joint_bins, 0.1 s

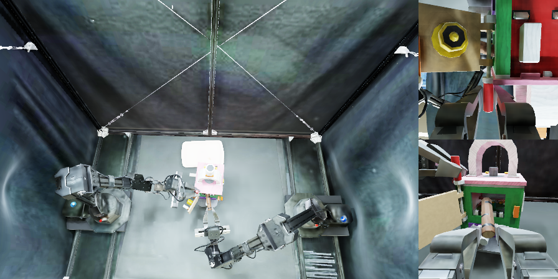R joints 26 45 -5 -72 100 135, 1 -9 102, 99 13 -11, 13 -99 0, 17. L joints 19 -2 57 31 -50 -17, 59 46 170, -7 -98 -17, 100 -8 0, 9. Camera -212 12 1254, 44 -1 -90, 2 -100 2

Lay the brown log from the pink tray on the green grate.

125 128 129 126 126 128 0 128 128 128 128 128 128 0
